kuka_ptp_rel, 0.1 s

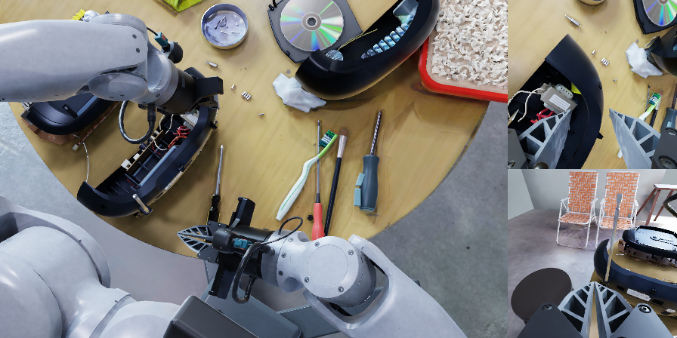R joints -52 -50 9 -126 32 26 26, 133 150 183, -24 86 -46, 96 27 -1, 0. L joints 144 12 -110 -117 -160 14 33, 327 250 100, 22 -30 -93, 55 -75 37, 41. Camera 105 10 1080, 18 12 -98, 54 -84 0

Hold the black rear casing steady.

R: PTP_REL {A1 0.03, A2 -0.98, A3 -0.62, A4 0.36, A5 -0.59, A6 -0.15, A7 -0.02}
L: PTP_REL {A1 -0.09, A2 -0.19, A3 0.02, A4 -0.10, A5 0.12, A6 -0.04, A7 0.06}
L: GRIP(0.0)
